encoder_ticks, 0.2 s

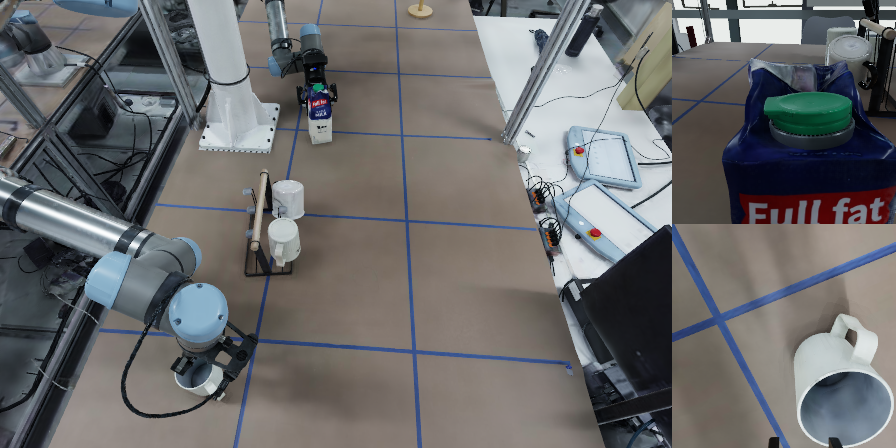R joints 87 -128 107 -93 138 6, 117 -864 148, -32 10 -94, -37 -93 3, 36. L joints -14 -119 -79 -180 -92 -8, 295 -28 100, 17 -87 -46, -98 -19 0, 77. Camera 413 -1071 916, -3 57 -82, 100 6 0
3037,588,3268,987,3623,2118,36,1890,694,1144,2,1001,1954,77

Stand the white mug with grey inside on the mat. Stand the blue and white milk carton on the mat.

2915,587,3164,1230,3664,2301,36,1890,694,1144,2,1001,1954,76
